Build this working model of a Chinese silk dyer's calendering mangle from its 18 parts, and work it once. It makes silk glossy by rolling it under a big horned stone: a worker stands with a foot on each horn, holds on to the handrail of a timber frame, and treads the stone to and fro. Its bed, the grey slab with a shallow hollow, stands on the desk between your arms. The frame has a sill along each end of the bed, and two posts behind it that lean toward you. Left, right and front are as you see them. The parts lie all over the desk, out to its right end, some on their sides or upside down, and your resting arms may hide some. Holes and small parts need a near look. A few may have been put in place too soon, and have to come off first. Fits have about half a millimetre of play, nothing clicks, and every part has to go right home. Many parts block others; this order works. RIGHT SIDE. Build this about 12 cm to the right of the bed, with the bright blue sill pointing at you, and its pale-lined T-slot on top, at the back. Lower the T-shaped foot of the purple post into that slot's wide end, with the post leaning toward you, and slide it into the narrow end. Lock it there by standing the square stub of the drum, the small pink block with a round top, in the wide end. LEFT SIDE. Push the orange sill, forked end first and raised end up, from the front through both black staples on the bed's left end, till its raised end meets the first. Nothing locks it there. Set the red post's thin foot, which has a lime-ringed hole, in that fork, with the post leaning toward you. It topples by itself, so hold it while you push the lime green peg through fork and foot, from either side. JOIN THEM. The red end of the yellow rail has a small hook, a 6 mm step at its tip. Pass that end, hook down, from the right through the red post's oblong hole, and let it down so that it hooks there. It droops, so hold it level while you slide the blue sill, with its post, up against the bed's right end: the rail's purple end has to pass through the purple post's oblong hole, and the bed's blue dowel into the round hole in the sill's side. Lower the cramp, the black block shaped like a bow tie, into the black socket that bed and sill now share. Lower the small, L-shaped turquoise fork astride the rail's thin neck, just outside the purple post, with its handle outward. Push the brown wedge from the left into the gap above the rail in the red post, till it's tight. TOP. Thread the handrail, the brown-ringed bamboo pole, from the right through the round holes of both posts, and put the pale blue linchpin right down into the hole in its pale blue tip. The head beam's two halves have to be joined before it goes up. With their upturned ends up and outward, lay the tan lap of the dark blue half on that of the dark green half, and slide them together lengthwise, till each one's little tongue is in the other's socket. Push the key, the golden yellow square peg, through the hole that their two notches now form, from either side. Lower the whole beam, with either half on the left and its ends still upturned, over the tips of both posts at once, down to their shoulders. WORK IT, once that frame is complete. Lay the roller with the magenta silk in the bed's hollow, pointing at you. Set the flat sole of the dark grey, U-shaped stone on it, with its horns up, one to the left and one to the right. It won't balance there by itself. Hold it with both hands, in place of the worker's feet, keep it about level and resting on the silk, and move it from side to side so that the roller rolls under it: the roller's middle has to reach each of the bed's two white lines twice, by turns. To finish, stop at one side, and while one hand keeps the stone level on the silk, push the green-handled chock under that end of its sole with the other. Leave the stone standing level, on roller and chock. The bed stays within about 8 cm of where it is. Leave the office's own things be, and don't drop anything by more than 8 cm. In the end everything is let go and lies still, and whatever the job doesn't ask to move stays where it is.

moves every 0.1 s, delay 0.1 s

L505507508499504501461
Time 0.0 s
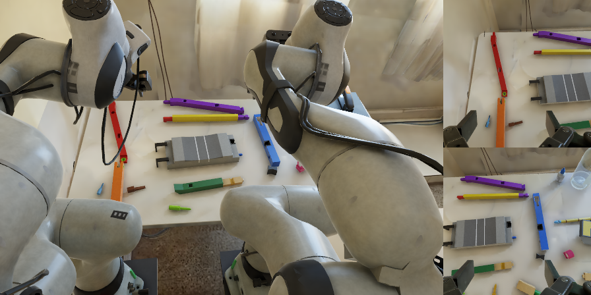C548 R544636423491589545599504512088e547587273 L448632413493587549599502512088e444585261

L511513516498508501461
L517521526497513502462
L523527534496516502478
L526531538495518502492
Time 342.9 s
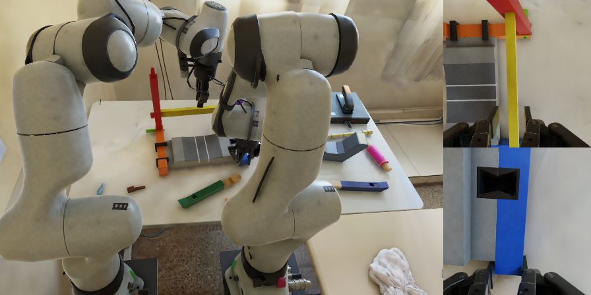C548 R538728439499600500596501527031e536567373 L494687475488599499482499598036e443581379

R498499499500500500521
R498499499500500500521
R498499499500500500514
R501499499
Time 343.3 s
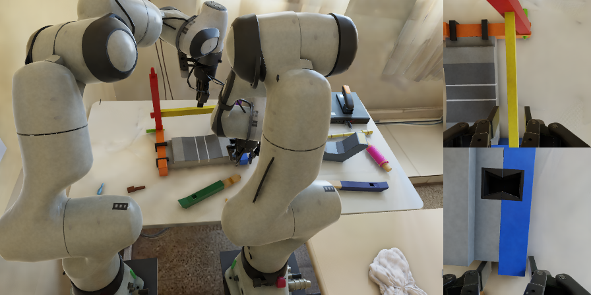C548 R537728439499600500596501528051e536567373 L495687475488599499482499598036e443581379

R504499499
R504500498
R504500498
R504500498
R504500498
R503500499
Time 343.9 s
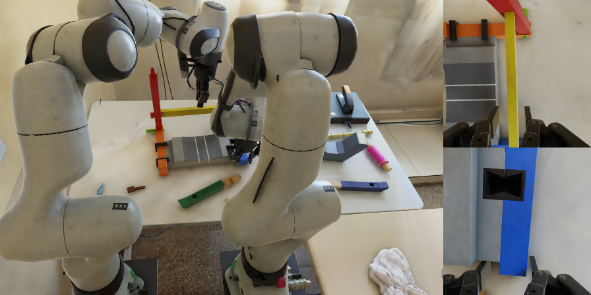C548 R537728438499600500596501527052e536567373 L495687475488599499482499598036e443581379

hold
hold
hold
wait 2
R500495500 L502492492500498500522
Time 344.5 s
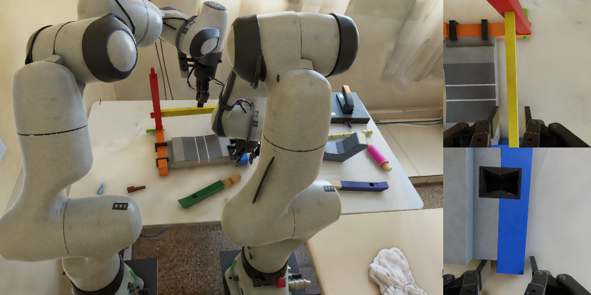C548 R538728438499600500596501527052e536567373 L495687475488599499482499598036e443581379

R500491500 L504484483500497499522
R501485500 L507473473499495498521
R501481500 L509465463499493497509
R500479500 L508460458498492497500
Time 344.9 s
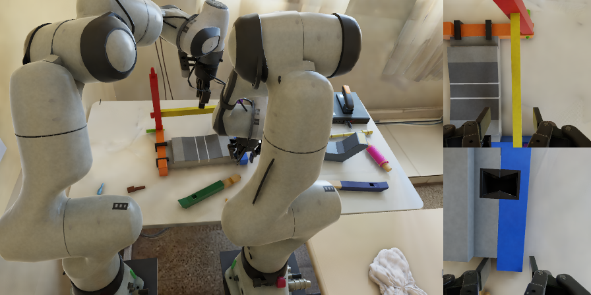C548 R538725438500600500596500527052e537566371 L496684473489599500481498598058e443579376

R499483499 L504467463498493498500
R499484498500503502500 L500471460498494497500
R500485498500505503500 L498474456499495495500
R501485498500507503500 L497474452499495493500
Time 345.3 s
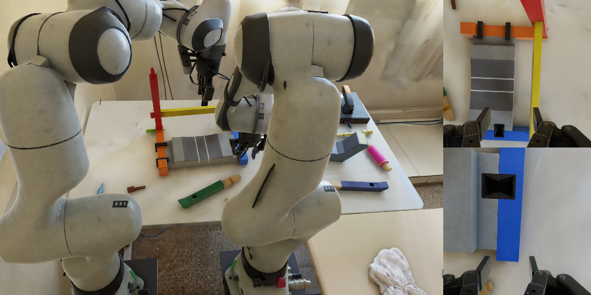C548 R539720438499600500597501525052e539564366 L498674464491600499475498597058e444571367

R500487499500506503500 L495478461500497494500
R501491499500508504511 L489481463502499494500
R502495499500510505511 L487484463503501493500
R503498499500513506510 L486487461504502492500
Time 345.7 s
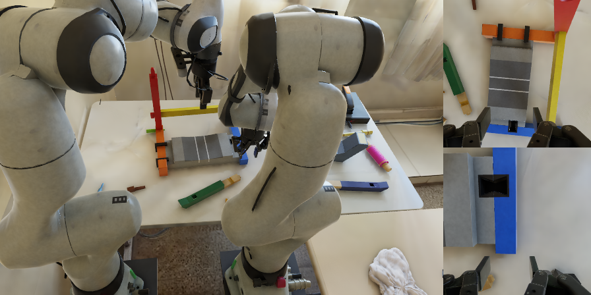C548 R541716438497600499598503519058e541562362 L496669453497600499472500596058e445564353

R504499499500514507500 L482487460505502492500
R504499500500514507500 L479490461506502493500
R503499500500513507500 L476493463507501493500
R503498500500513507500 L475496465507501493500
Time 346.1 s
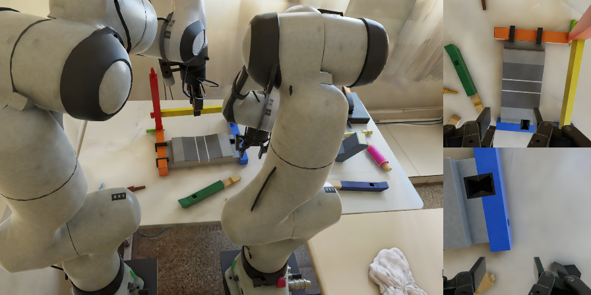C548 R543716437492600500600508506063e542562361 L491668443506600501473500596058e451560336

R503498500500513508500 L475497466507501493500
R504498500500513508500 L475504469506500493500
R505498501500514508500 L476509471505499493500
R506498501500514509500 L476515473505498493500
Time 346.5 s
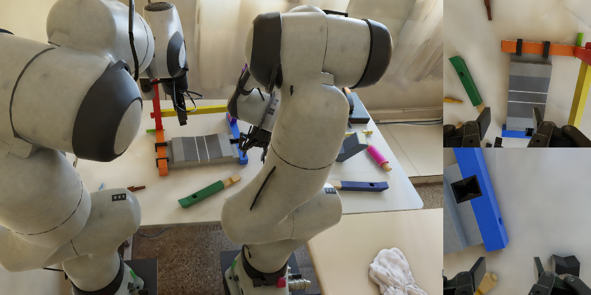C548 R545716436487599500599513491063e543562361 L481670433512599506471497596058e456559321

R504498502500511507500 L485511479504499493500
R505498502500511507500 L486514482503499494500
R505497503500512508500 L486515483502498493500
R505497504499514509500 L483519483502498493500
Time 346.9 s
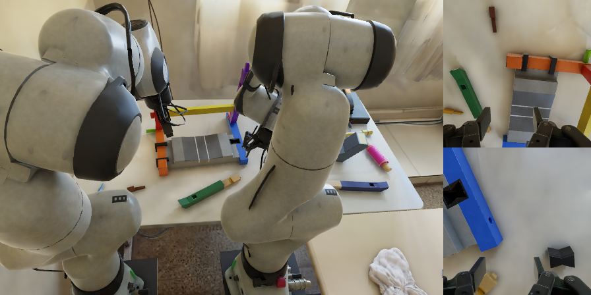C548 R547716434482598500596518478063e544562360 L471677427515598509468496595058e456559314

R504497505500511507500 L488514486502499494500
R505497507500511507500 L487515486502498494500
R504497508500512508500 L487516486502498493500
R505497508499514508500 L483518485502497493500
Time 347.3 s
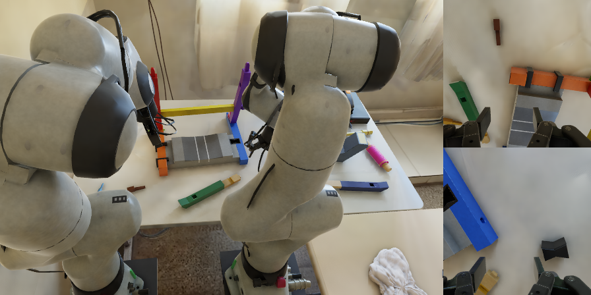C548 R550716433476597500592522466063e545562360 L463684422519598510463498593058e455559314

R505497509499512507500 L488514488502498494500
R506498509499513507500 L488516488502499494500
R505498510498515507500 L489519488502500493500
R506499509498516508500 L486523487502500493500
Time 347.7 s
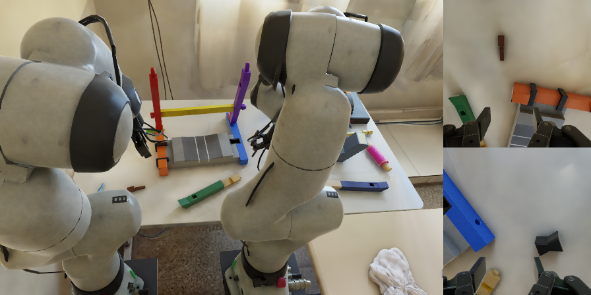C548 R552715432471596500586526456063e546562360 L454691417522597512459498591058e453559314

R505499510499513506500 L491520491501500493500
R506500510498514506500 L491523490501502493500
R507500510497515507500 L492527491501503493500
R508500510497516508500 L489531489502504492500
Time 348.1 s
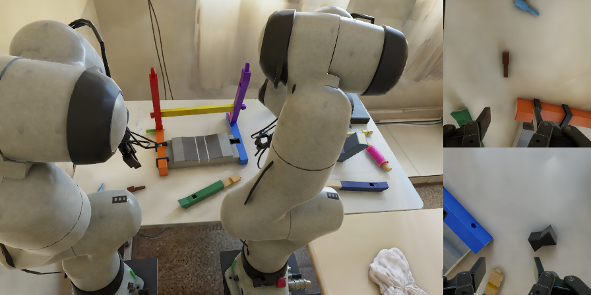C548 R554714431465594501578529445063e548561360 L447697411525596513458499591058e451559315

R508501511498513506500 L493527492501503493500
R509503512497514506500 L493529491501504493500
R508504512496514506500 L492530491502505493500
R509504512495516507500 L490534489502506493500
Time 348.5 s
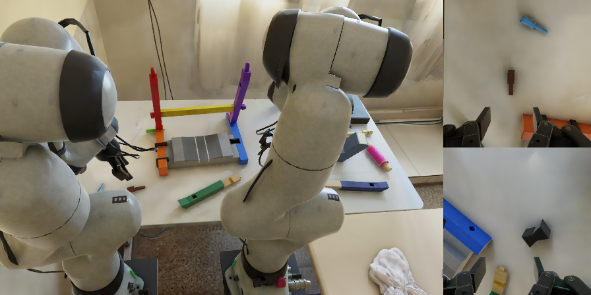C548 R555713430460592502569531434063e549561359 L441705405530594514460499592058e447558321

R509506512496513506500 L492529492502505494500
R513507512495516507500 L498520499501503496500
R515508511493519508500 L503511506501502497500
R518509511490522510500 L507504511501502498500
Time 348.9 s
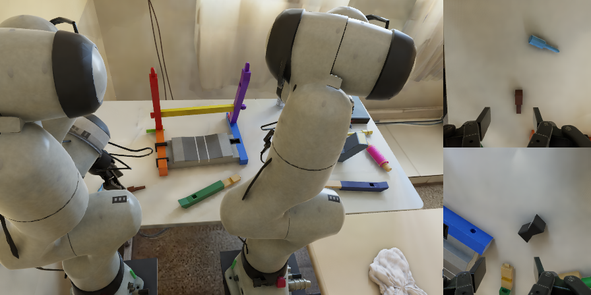C548 R557711429454589503557532424063e550562359 L436713400534593513463500593058e443558328

R521510511488523510500 L508500513501501497500
R522511511488523511500 L508499514502501497500
R522511512487523511500 L508499514502501497500
R521512512487523511500 L508500512501501498500
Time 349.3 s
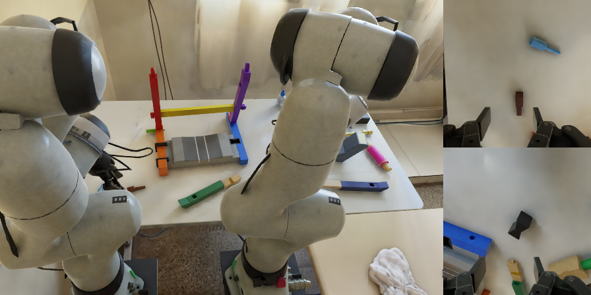C548 R561710428445583503536527411063e553563362 L436713400534593514463500593058e442558330

R522512513486523510500 L507501508
R521512513486521510500 L505502505
R519513514488519509500 L503502502
R518513514489516507500
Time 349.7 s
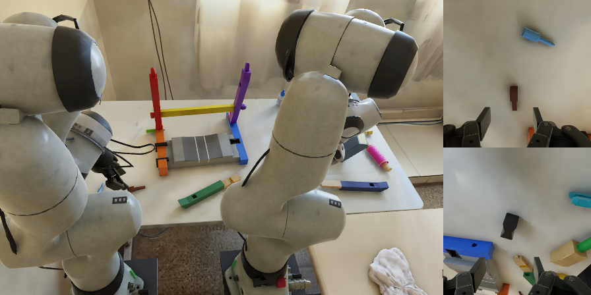C548 R565709426437577504514516402063e556565366 L438713403535593514464500593058e442558331

R517514514490515506500
R516513514490514506500 L500499499
R516512515491514506500 L500498499
R515513515493511505500 L499498499
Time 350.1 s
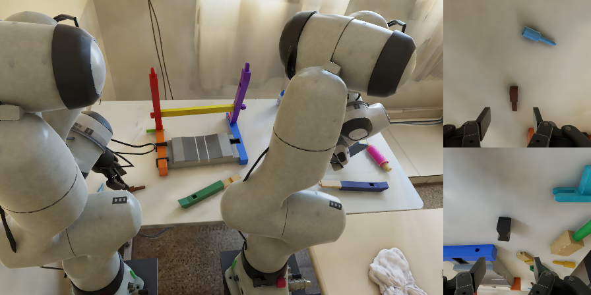C548 R568709425432573503500505400063e558567370 L438714403536592513464500593058e441558333

R512514515496508503500 L499498499
R509514516498505502500 L499498499
R507514516500504501500 L499498499
R506513517500504500500 L499498499
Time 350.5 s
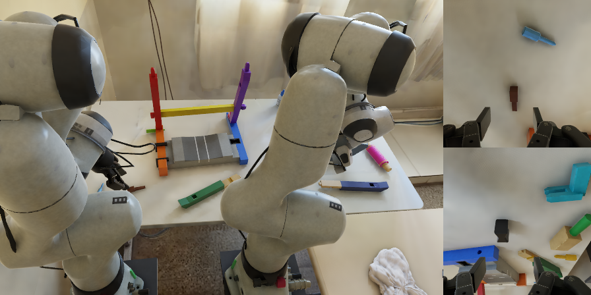C548 R570709425429571503495500400063e559568372 L438714403536592513464500593058e441558333

R507513516501503500500 L499498499
R506513513 L499498499
R504513507 L500498499
R501510502 L500498499
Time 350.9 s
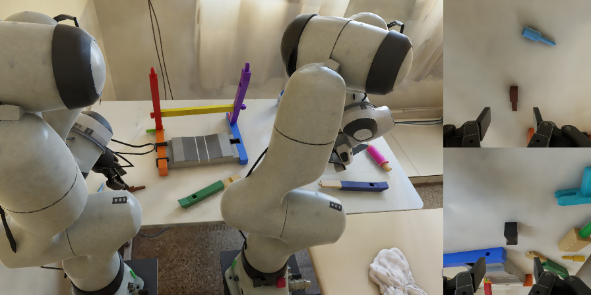C548 R572710429429571506491500400063e559570375 L438714403536592513464500593058e441558333

R499507499 L500498499
R498502499 L500498499
R497498499 L500498499
R498496500 L500498499
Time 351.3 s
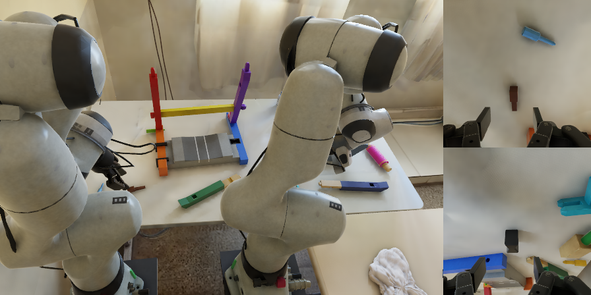C548 R572713429429570505492499400063e560572378 L438714403536592513464500593058e441558333

R499496500 L500499498
R499496500 L500500497
R499496499 L500500497
R499496499
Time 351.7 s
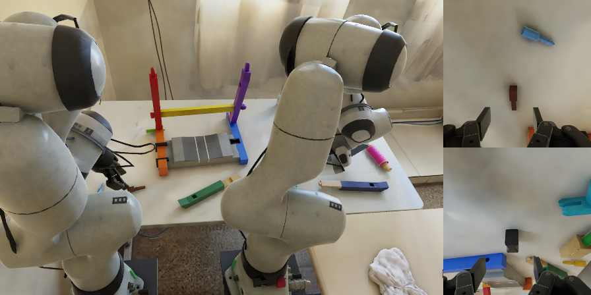C548 R572713429429570505493500400063e560572378 L438714403536592514464500593058e441558332

R499496499
R499496499
R499496499
R499497499
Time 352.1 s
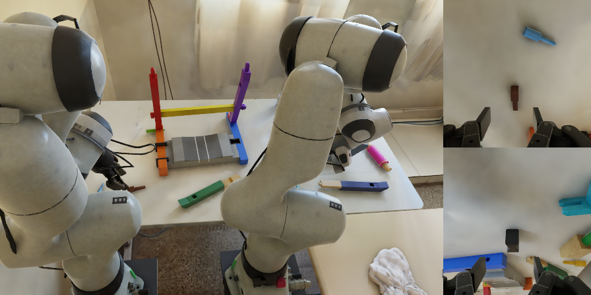C548 R572713430429571505493500400063e560572378 L438713402536592514464500593058e442558331

R499498498
R498499498
R498500498
R499501498
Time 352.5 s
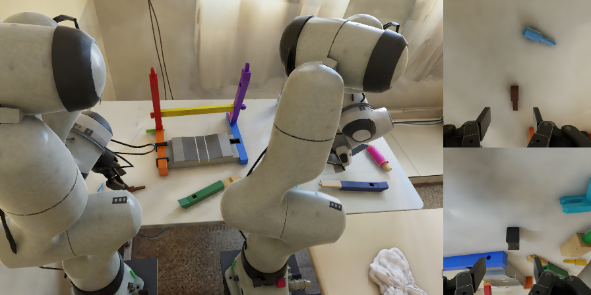C548 R572712430429570506492501400063e560571377 L438713402536592514464500593058e442558331

hold
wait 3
R493508501
R487515502
R483519502499501499500
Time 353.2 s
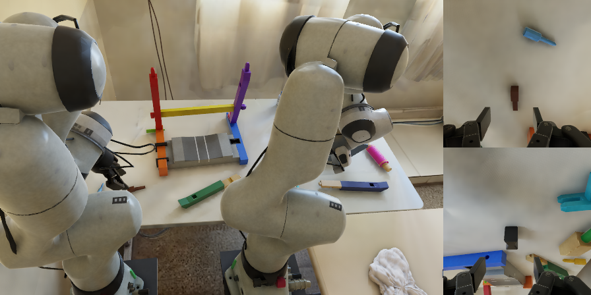C548 R571712429429570506492501400063e559571377 L438713402536592514464500593058e442558331

R485520502
R488520502
R491520502
R493520502
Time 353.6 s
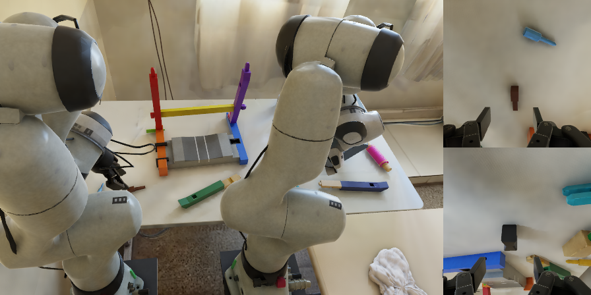C548 R566715429429570506491500400063e558571378 L438713402536592514464500593058e442558331

R494520502
R495520502
R497519502
R497519502
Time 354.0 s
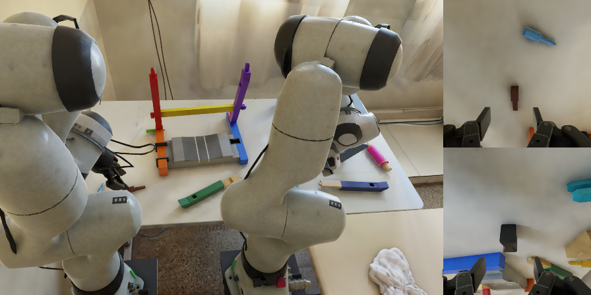C548 R563716429429570507491500400063e557571378 L438713402536592514464500593058e442558331

R497520502
R497520502
R499518502
R500517501
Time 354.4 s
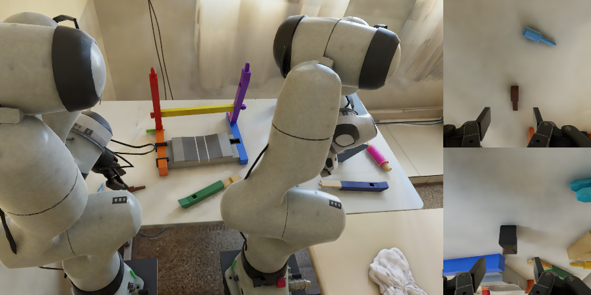C548 R562718430429570507491500400063e557572379 L438713402536592514464500593058e442558331

R501515502
R502515502
R502514502
R501513501
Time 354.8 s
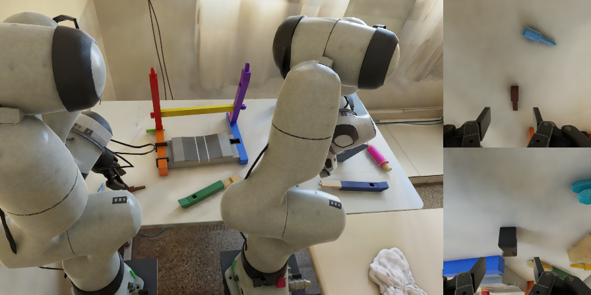C548 R562719430429570507491500400063e557572380 L438713402536592514464500593058e442558331

R502510502
R502505503
R503501504
R502498503
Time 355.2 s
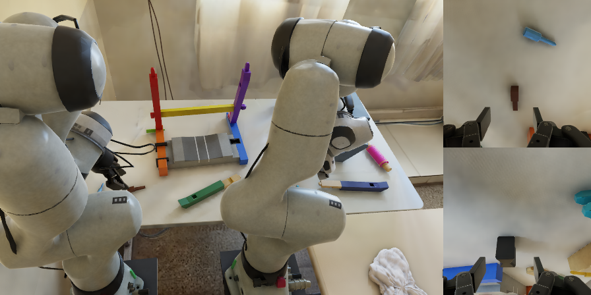C548 R562722429430571505492499400063e557574382 L438713402536592514464500593058e442558331

R501497502
R500496500
R499497499
R499497499
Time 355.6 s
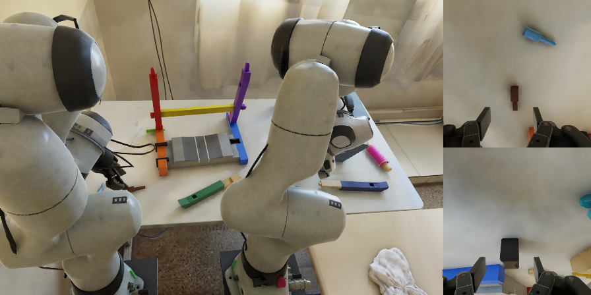C548 R562722430430571506492500400063e557575383 L438713403536592514464500593058e442558331

R499497499
R499497499
R498497499
R498497499
R498497499
R499498499
R499498499
R499498499
R499498499
R499498499
R499498499
R499498499500500500460
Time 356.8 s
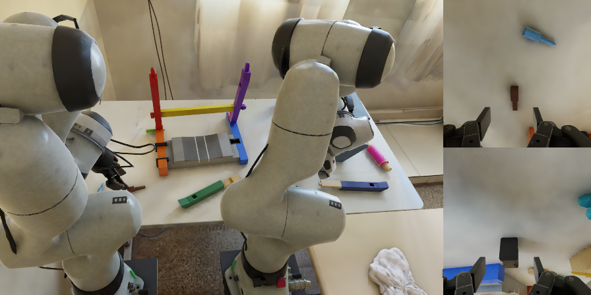C548 R562722430430571506491500400063e557575383 L438713403536592514464500593058e442558331

R499498499500500500460
R499498499500500500460
R500498499500500500460
R500499500500500500470
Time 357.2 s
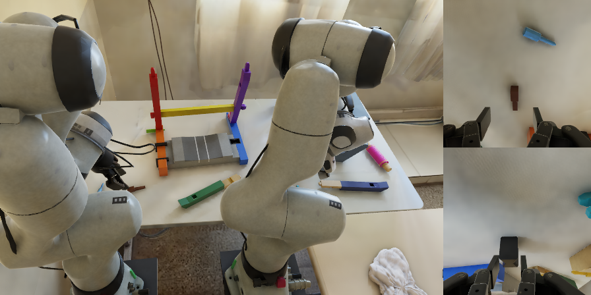C548 R562722430429571506491500400026e557574383 L438713403536592514464500593058e442558331

R500500500500500500479
R501500499500500500484
R501500500500500500484
R501500500500500500484
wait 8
R500500500500499500517
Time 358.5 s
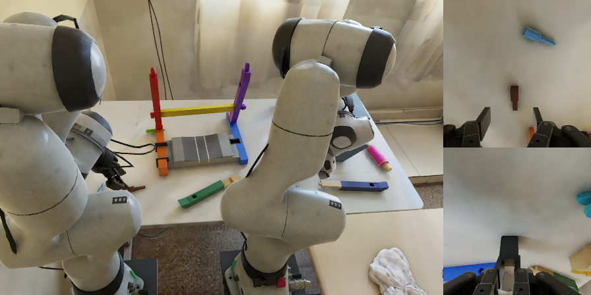C548 R562722430429571506491500400017e558574382 L438713403536592514464500593058e442558331

R500500500500499500517
R500500500500499500517
R500500500500499500508
hold
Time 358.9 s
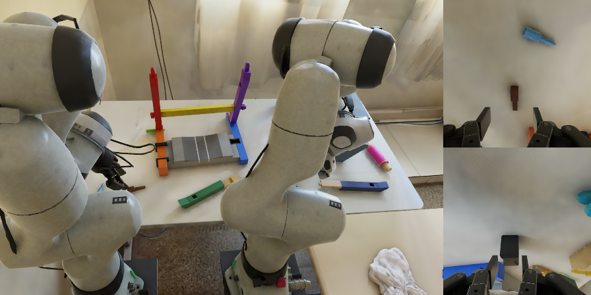C548 R562722430429570506491500400034e558574382 L438713403536592514464500593058e442558331

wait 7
R501501499
hold
hold
hold
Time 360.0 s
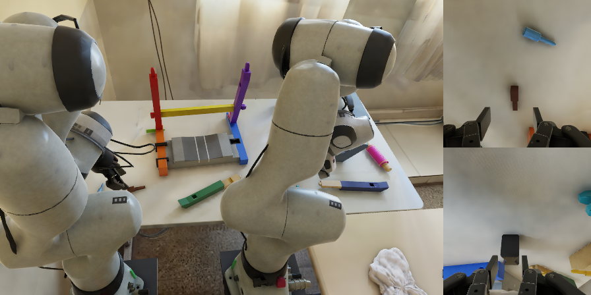C548 R562721430429570506492500400033e558574382 L438713403536592514464500593058e442558331

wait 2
R507494499
R514486498
R526474498
R535463498
R528467500500503500500
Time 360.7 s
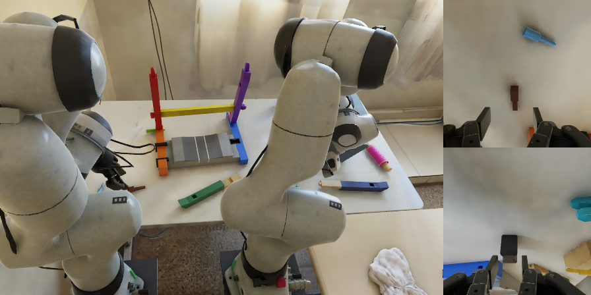C548 R566719429429571504495500400033e559574381 L438713403536592514464500593058e442558331

R516476501500504500500
R504487501499503500500
R497494500
R496497499
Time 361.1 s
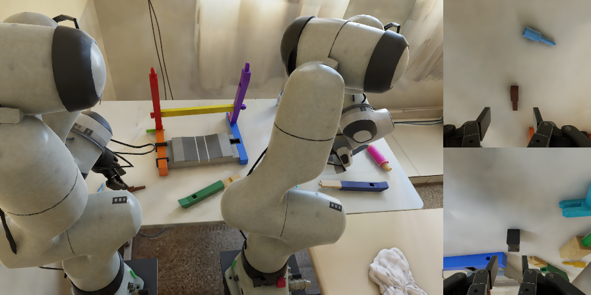C548 R573712429429570506493502400033e560572377 L438713403536592514464500593058e442558331

R496498500
R496498500
R497498500
R497498500
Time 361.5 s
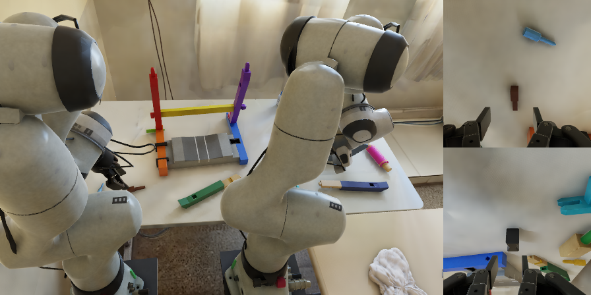C548 R572712429429570505492500400033e560572377 L438713403536592514464500593058e442558331

R499498499
hold
hold
R502500499
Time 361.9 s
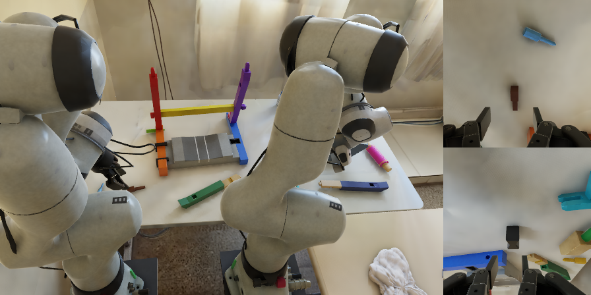C548 R571712429429570505492500400033e560571377 L438713403536592514464500593058e442558332

R502501499
R502501500
hold
hold
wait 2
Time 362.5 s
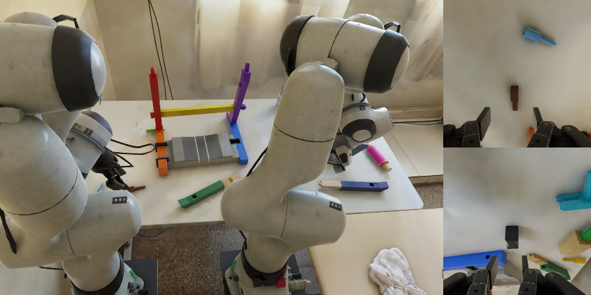C548 R572711429429570506492500400033e559571377 L438714403536592514464500593058e441558332

R492509501
R486516501
R482520501500501500500
R483519503
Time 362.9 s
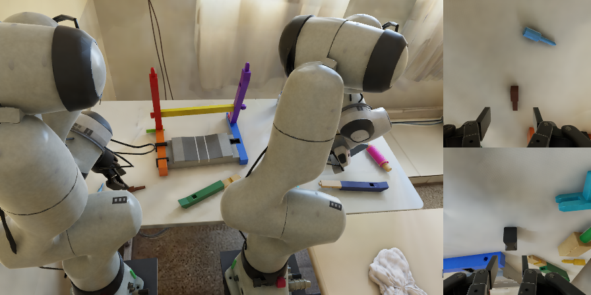C548 R570713428430571504493499400033e559571377 L438714403536592514464500593058e441558332

R484519506
R487518508502503501500
R489517509502503501500
R490517509502502501500
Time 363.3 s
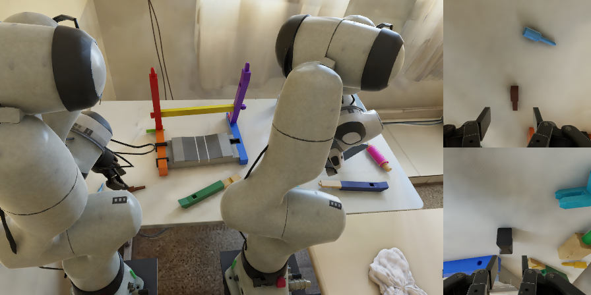C548 R566716427430572504493498400033e558571377 L438714403536592514464500593058e441558332

R491517509503502501500
R493516509503502501500
R493517508503502502500
R493518508502501502500
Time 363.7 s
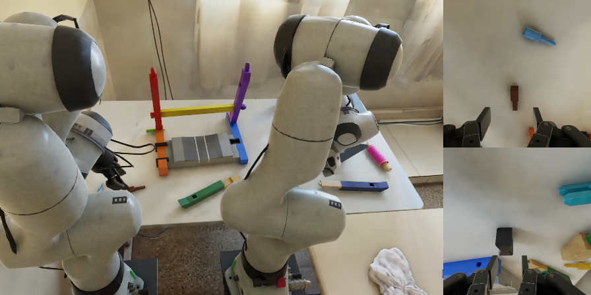C548 R564717428431572504492498400033e557571378 L438714403536592514464500593058e441558332

R494518508502501502500
R496517508
R497515509503501501500
R499514509503501501500
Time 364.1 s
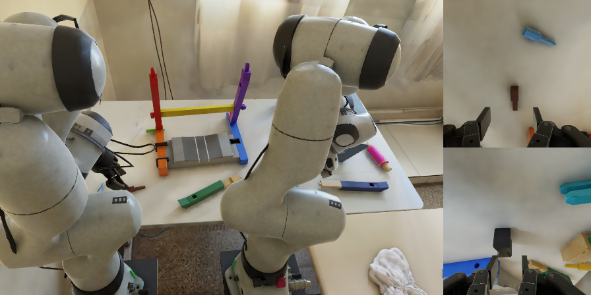C548 R562718427430572504492497400033e557572379 L438714403536592514464500593058e441558332

R499513509503501501500
R499512507
R500509506
R502505505
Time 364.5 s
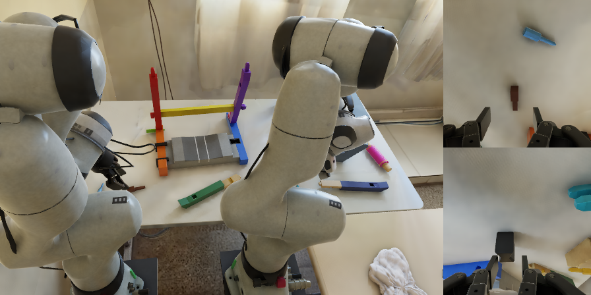C548 R562721429430571506491500400033e557573381 L438714403536592514464500593058e441558332

R502501504
R502498503
R500496501
R500496500
